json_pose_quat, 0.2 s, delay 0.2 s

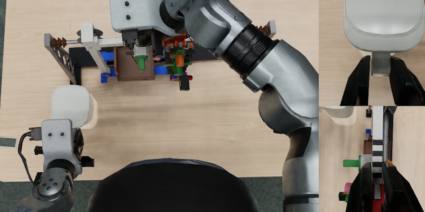R 335 53 237, -3 48 -88, 99 10 2, 11. L 184 194 110, 69 3 -73, 3 -100 -1, 20. Camera 109 20 821, 18 0 -98, 2 -100 0
{"right": {"position": [0.335, 0.053, 0.237], "rotation": [0.179, -0.648, -0.720, -0.173], "gripper": 0.011}, "left": {"position": [0.184, 0.194, 0.110], "rotation": [0.012, -0.929, -0.014, -0.369], "gripper": 0.020}}

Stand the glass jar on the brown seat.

{"right": {"position": [0.333, 0.051, 0.231], "rotation": [0.182, -0.654, -0.716, -0.163], "gripper": 0.000}, "left": {"position": [0.192, 0.143, 0.132], "rotation": [-0.008, -0.924, 0.018, -0.382], "gripper": 0.000}}
